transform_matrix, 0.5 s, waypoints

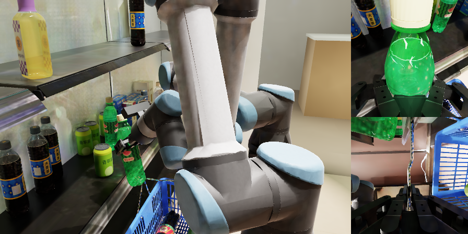R 299 -102 22, -1 99 -11, 0 -11 -99, 6. L 456 -32 159, 63 -34 -70, -48 -88 0, 57. Camera 77 765 584, 25 -91 -34, -97 -26 0
right matrix: 1.000 0.001 -0.010 0.299 0.010 -0.109 0.994 -0.102 0.000 -0.994 -0.109 0.022; gripper: 0.006
left matrix: 0.614 -0.478 0.629 0.456 -0.331 -0.878 -0.345 -0.032 0.717 0.004 -0.697 0.159; gripper: 0.057

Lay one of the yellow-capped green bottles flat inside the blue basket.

right matrix: 1.000 0.002 -0.010 0.299 0.010 -0.109 0.994 -0.102 0.000 -0.994 -0.109 0.021; gripper: 0.000
left matrix: 0.773 -0.145 0.618 0.416 -0.087 -0.989 -0.123 0.035 0.628 0.041 -0.777 0.137; gripper: 0.018
